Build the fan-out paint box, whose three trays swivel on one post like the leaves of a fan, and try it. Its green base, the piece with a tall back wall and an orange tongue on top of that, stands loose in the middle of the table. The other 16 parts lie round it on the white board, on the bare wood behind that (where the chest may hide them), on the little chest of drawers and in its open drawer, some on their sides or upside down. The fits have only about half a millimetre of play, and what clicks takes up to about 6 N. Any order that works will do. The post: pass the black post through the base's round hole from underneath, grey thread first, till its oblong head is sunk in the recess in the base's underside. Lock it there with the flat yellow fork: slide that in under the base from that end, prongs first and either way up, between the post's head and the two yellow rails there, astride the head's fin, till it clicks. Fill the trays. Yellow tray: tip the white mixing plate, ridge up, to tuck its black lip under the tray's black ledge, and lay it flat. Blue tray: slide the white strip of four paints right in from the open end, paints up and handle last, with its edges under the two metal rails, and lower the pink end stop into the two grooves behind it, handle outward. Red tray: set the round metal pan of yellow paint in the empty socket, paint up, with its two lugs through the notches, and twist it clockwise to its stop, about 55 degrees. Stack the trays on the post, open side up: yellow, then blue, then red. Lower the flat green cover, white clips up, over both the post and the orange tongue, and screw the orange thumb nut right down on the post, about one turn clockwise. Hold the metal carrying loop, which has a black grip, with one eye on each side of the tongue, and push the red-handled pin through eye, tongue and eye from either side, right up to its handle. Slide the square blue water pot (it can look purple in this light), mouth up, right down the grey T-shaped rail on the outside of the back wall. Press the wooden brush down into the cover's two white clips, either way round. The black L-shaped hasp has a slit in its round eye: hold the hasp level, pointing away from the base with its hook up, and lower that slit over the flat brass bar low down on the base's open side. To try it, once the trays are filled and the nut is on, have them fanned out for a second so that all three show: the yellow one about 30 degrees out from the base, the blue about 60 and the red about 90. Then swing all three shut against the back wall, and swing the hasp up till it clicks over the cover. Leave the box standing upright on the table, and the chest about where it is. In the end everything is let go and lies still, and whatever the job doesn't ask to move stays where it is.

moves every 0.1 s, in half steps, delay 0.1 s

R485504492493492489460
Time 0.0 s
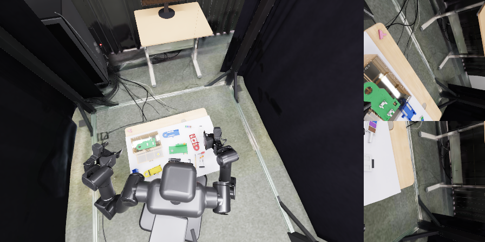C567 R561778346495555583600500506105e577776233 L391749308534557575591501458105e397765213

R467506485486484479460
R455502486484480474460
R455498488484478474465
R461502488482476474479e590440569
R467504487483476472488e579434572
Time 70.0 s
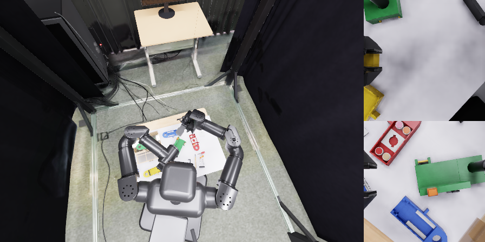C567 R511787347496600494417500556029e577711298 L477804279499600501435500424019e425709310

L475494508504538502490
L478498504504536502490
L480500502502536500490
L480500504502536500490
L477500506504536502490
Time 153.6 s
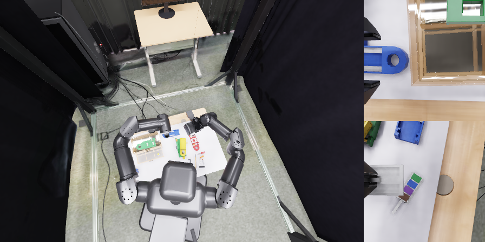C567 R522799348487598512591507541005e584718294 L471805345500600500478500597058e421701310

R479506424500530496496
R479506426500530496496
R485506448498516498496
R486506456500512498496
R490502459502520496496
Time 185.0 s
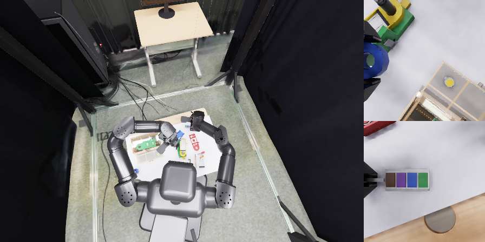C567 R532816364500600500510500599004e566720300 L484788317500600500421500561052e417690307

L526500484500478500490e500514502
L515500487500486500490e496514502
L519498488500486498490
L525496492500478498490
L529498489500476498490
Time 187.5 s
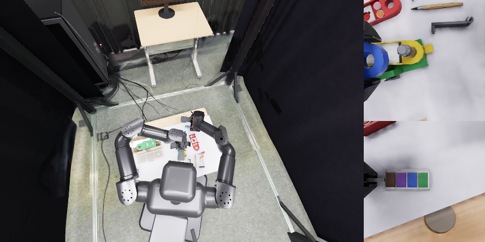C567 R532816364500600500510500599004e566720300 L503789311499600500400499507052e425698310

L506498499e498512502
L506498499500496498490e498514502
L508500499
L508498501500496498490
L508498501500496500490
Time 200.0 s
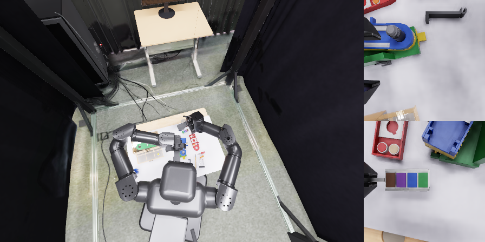C567 R523804356501600500453500588004e574710299 L494789308501600500400501502058e410712306

R494488503502490500497 L477498512502502500500
R492486503502490500497 L474498516
R492486501502490500497 L475498514
R492486501502490500497 L474498516500502500500
R494488501502490500497 L472498515
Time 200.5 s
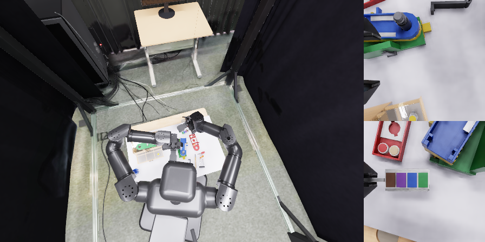C567 R522803355500600501446500584004e574709299 L487789311501600500400501504058e404711304

R494488501502488500497e504502498 L474498516502502500500
R494488501500490500497e504504498 L477500514
R488488501500492502497 L477500512
R490490501502490502497 L475498514
R490488501502490500497 L474498516502502500500
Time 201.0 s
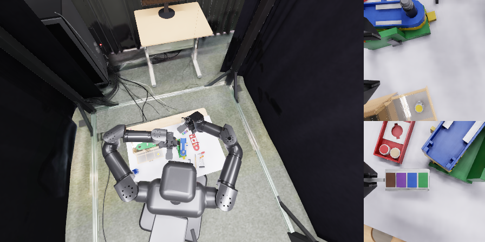C567 R521802355500600501439500579004e575709299 L481788314501600501400501505058e399710301

R492488501502490500497 L474498516e477508486
R492486501502490500497 L472498515e477508484
R492488501502490500497 L474498516
R492488501502488500497 L474498516502502498500
R494488501502490500497 L479498514
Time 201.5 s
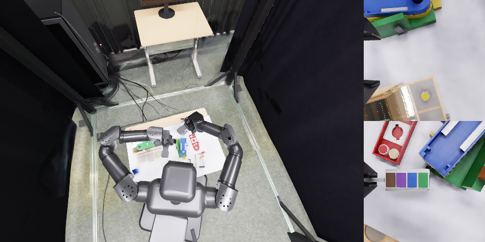C567 R520801354500600501433499574004e575709299 L475788317502600502400501506058e394710298

R494488501502490500497 L477498514
R492488501502490500497 L477498514
R494488501500490500497 L474498516
R492488501500490498497 L472500515500502500500
R492488503502490498497 L472500515
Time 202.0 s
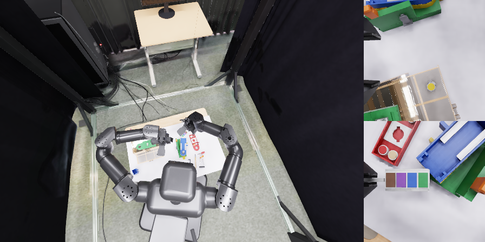C567 R518800352501600501427500568004e575708299 L468788320502600502400502507058e390709295

R492488503502488500497e502504500 L472498515502502500500
R494490503502490500497e504504498 L474498516
R490492501502492502497 L477498514
R490492499502490502497 L477498514
R490492499502490500497 L474498516
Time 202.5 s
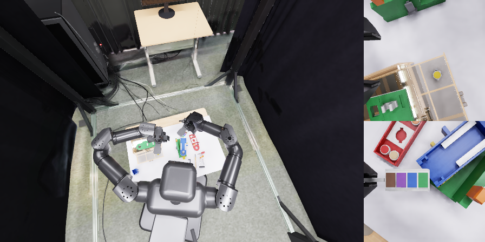C567 R517800352501600501421500562004e574708299 L462787324502600503400502509058e387709292

R492492501502490500497 L472500515502502500500
R492492501502490500497 L472500515e487508487
R492492503502490500497 L473500513e489508489
R492490503502490500497 L474498516
R492490503502490500497 L474498516502502500500
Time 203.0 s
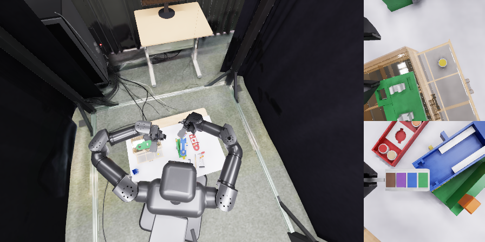C567 R516800350501600501416500555004e574708299 L455787327502600503400501510058e385709289

R492490503502490500497 L476498516
R492492503502490500497 L477498514
R492492503502490500497 L474498516
R492492503502490500497 L474498516
R492492503502490500497e500506500 L474498516502502500500
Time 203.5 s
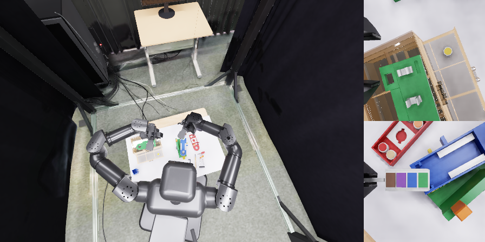C567 R514799350501600501412500548004e573708299 L449787331502600504401501511058e383709287

R492492503502490500497e500508500 L472500515
R490494501502490502497 L472500515
R492494499502490500497 L472498515
R492492501502492500497 L477498514502502500500
R490492501502490500497 L477500514
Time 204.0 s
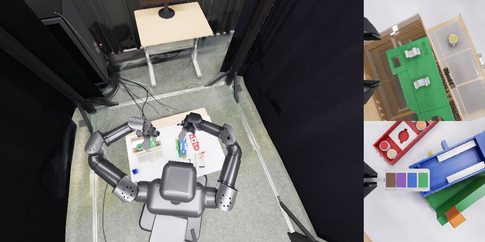C567 R513799349501600502409500541004e573709299 L443787334502600505401501512058e381708286

R490492501502488500497 L475500514
R492492503502490500497 L472500517
R492492503502490500497 L472500517
R492492503502490500497 L472500515502502498500e495510493
R492492503502490500497 L472500515e495510493
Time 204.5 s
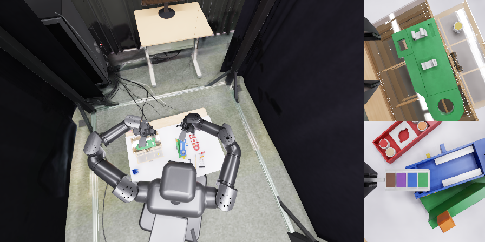C567 R512799348501600502405500532004e572709300 L436788337502600506401501514058e381708285

R492492503502490500497e498508500 L475500514
R492492503502490500497e500508500 L477500514
R490494499500492502497 L477500514
R492496499502490500497 L474500516502502500500
R490496501502490500497 L472500515
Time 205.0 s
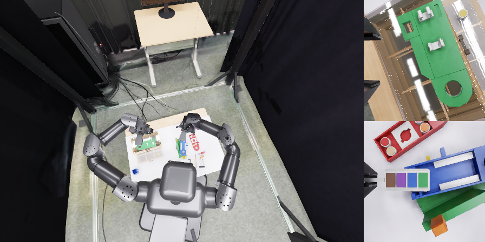C567 R511799347501600502403500524004e571710300 L430788341502600507401501515058e380709284

R490494499500490502497 L472500515
R492494501502490500497 L472500515
R492496501502490500497 L472500515502502500500
R490496499502488500497 L474500516
R494494503502490500497 L477498514
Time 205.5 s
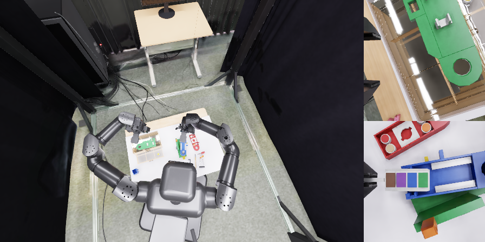C567 R509800346500600502401500516004e570711300 L424789344502600507401501516058e380709284

R494494503502492500497e498510500 L479500512
R494494503502492500497e498510500 L483504512
R490496499500494502497 L485504511
R492496501500494500497 L487504509
R492494503502494500497 L487504507502502500500
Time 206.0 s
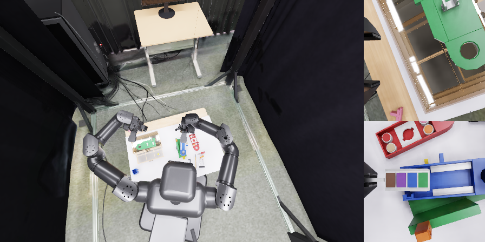C567 R508800346501600502400501509004e569712300 L419790347502600508401501516058e380709284

R492494503 L489504507
R494494501502494500497 L489504505
R494494501502494500497 L489504505
R494494501e500510498 L491502505
R496494504500496500497e500512498 L493502505
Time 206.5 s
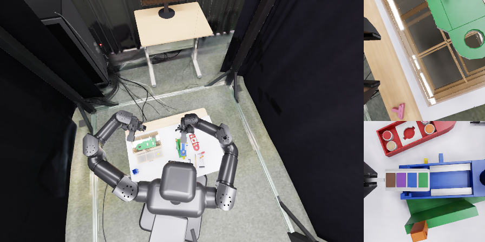C567 R508800346502600503400501506004e568712300 L416791348502600508401501517058e380709284

R492496499 L494502503
R494496503502496502497 L494502503
R496494504 L494502503
R496494502 L496502504
R496494504 L498502502
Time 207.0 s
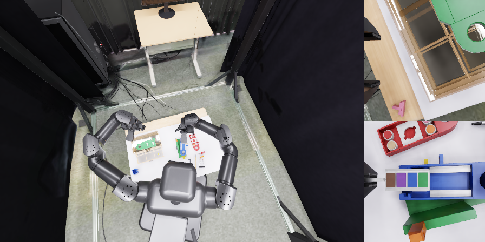C567 R508800345501600503400501504004e568714300 L414791349502600508401501517058e380709285

R494494503500496500497 L498500502
R494494503 L496500502
R494494503 L496500504
R496494502e504510498 L498502504500502500500
R496494502502498502497e504510498 L498502502
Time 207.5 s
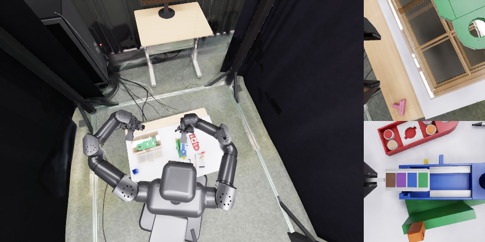C567 R507800345501600503400501502004e567714300 L413792350502600509401501517058e381709285

R496498500 L496500502
R496498502500498500497 L496500502
R496496502 L496500504
R496496502502498500497 L498502502
L498502502
